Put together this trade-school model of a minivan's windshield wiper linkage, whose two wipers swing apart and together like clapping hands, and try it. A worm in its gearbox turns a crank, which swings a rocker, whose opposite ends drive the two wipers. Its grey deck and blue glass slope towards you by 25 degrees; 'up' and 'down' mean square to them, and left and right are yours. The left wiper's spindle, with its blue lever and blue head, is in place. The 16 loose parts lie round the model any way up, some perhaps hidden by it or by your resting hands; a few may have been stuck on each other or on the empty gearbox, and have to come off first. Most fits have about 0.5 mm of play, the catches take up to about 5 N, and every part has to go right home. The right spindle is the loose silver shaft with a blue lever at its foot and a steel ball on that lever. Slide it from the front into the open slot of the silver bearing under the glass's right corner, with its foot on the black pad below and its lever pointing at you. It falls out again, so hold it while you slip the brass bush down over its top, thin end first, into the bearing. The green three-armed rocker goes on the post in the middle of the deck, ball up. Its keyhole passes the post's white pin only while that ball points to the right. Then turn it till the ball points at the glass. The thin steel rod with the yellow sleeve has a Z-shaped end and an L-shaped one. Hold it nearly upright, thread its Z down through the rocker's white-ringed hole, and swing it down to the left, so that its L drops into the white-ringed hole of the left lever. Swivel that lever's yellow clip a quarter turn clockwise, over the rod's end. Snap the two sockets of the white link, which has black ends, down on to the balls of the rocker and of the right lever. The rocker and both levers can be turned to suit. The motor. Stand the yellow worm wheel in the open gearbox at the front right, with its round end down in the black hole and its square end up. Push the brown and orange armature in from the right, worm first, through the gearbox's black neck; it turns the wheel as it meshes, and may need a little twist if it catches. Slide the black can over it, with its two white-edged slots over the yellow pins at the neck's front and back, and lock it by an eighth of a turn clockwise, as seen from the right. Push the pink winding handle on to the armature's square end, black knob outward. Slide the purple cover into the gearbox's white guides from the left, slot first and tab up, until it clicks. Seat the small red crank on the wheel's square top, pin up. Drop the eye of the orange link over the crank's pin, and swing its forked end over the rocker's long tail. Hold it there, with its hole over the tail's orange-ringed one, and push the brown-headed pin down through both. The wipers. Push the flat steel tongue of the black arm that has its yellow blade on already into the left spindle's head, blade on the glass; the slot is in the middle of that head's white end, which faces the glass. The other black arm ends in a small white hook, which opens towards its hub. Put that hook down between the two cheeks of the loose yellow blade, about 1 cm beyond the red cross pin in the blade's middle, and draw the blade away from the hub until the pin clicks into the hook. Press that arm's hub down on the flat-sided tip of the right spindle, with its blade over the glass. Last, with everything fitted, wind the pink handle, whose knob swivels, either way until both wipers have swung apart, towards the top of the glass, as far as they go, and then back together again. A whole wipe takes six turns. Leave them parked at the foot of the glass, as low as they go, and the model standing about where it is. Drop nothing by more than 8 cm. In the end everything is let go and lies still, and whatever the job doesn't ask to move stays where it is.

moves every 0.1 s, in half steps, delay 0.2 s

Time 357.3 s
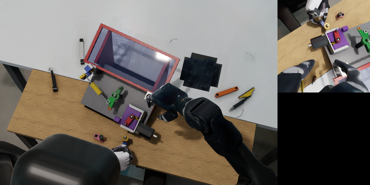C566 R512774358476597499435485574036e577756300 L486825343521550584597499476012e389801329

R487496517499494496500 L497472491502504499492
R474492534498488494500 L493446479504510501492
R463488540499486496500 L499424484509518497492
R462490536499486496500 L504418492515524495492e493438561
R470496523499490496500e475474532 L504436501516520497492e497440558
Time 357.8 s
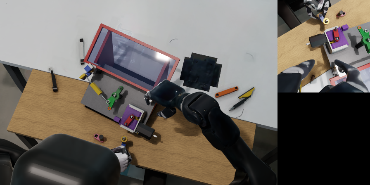C566 R509775363478598496431487571036e574754304 L485817340526549583595500470012e388798333

R476506510e488484515 L515440512518522496492
R486510507 L526436521519526494492
R493510504 L520452521515518495492
R496506501 L523456537517514494492
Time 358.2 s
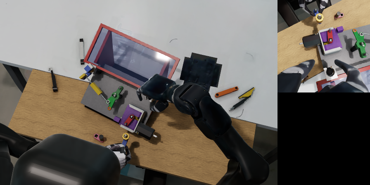C566 R505776366480598494427489568036e571752308 L488806340542539582589501454012e388788342

L531458542519520494492e508440542
L524466538515512495492e508448535
L525470549519512494492
L529476547521516493492
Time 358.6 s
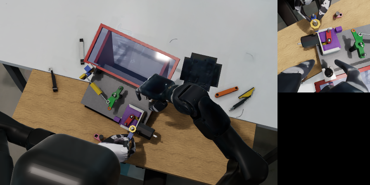C566 R505777366480598494427489568036e570752308 L492799346551530581584503446012e389780347

L522484547520512495492
L518486540517510494492
L516490535514510493492
L514494533513506495492
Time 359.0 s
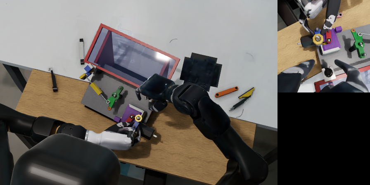C566 R504777366480598494427489568036e570752308 L497796354559519578579506439012e390774351

L512496528511504496492
L507494514507504496492
L507498508
L510500509
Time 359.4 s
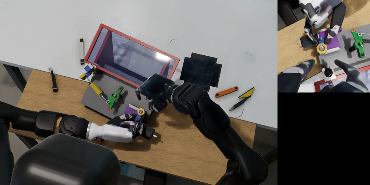C566 R504777366480598494427489568036e570753308 L499796360563511577576509436012e391773352

L510502511
L510502509
L510502509e507514496
L506500506e504514494
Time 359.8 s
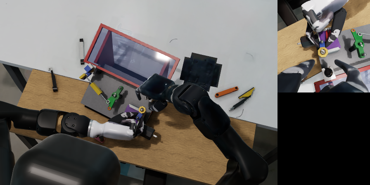C566 R504777366480598494427489568036e570753309 L500797362563511577576509436012e392774352

L505500502
hold
hold
hold
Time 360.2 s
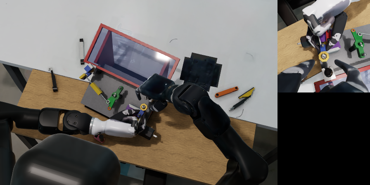C566 R504777366480598494427489568036e570753309 L501796364564509577576508436012e393775352

hold
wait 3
R499506498
R497514499501502502500
R497518497
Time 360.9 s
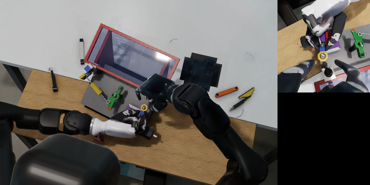C566 R505777366480598495427489568036e570753308 L501796364564509576576509435012e393775352

R496520495
R497518497499502503500
R497518497
R499512496
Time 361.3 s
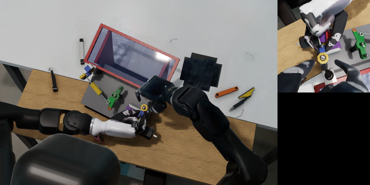C566 R504780366479598495428488568036e570755308 L501796364564509576576509435012e393775352

R499512496
R497512499
R497516497
R497512497
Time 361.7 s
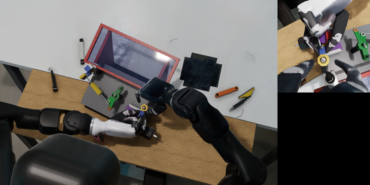C566 R504782366478598495428487569036e570757307 L501796364564509576576509435012e393775352

R497506497
hold
hold
hold
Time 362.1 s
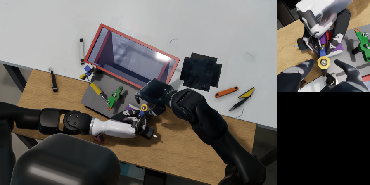C566 R504784366478598495428488569036e570758307 L501796364564509576576509435012e393775352

hold
R500500500500500500484
R500500500500500500484
R500500500500500500493
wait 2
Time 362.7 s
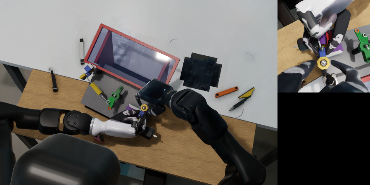C566 R503784366478598495428488569025e570758307 L501796364564509576576509435012e393775352

hold
R500500500500500500477
R500500500500500500477
R500500500500500500483
R500500500500500500483
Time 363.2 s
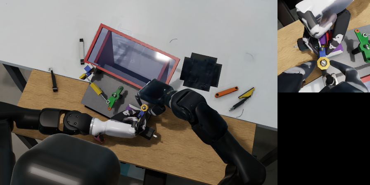C566 R503784366478598495428488569021e570758307 L501796364564509576576509435012e393775352

R500500500500500500483
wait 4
R499494498
R499490496
R498488494
R500488494
R499484492
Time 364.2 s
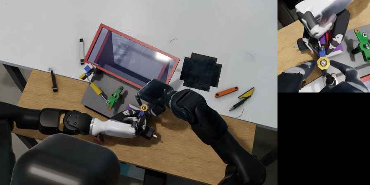C566 R503784365478597495429488569021e570758307 L501796364564509576576509435012e393775352

R497484492
R497484492
R498484494
R499486496
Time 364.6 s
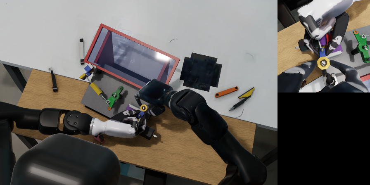C566 R503782364479598495429488569021e571757307 L501796363564509576576509435012e393775352

R499492498
R499494498
R499494498
R499494498
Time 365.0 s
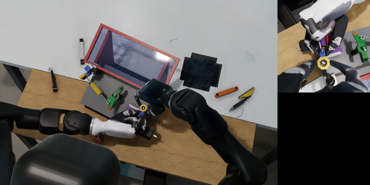C566 R503781364479598495428488569021e571756307 L501796363564509576576509435012e393775352

R499496498
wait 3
R499492496
R498484494
R497482492
R497482492
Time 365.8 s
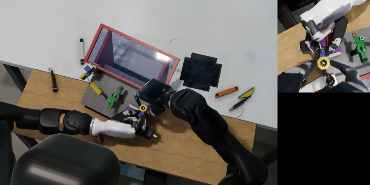C566 R502779363478597495428488569021e571755307 L501796363564509576575509435012e393775352

R498482494
R498482494
R498482494
R498482494
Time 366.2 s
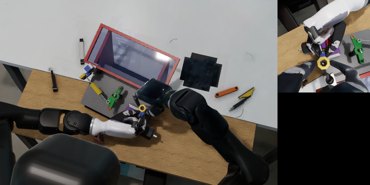C566 R502776362478597494428488569021e571753307 L501796363564509576575509435012e393775352

R498482494
R498482494e506474500
R499488496e506478500
R503490503
